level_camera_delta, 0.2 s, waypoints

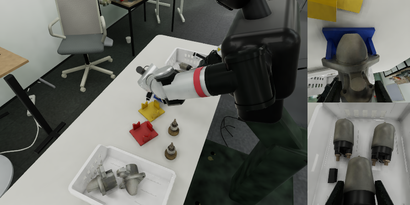R 313 855 1109, -57 79 20, 34 1 94, 49. L 34 786 886, 23 75 62, -85 -16 50, 52. Camera 913, 0 73 68, 100 0 0

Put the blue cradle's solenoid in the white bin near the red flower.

R500500500500500500463 L500500500500500500459
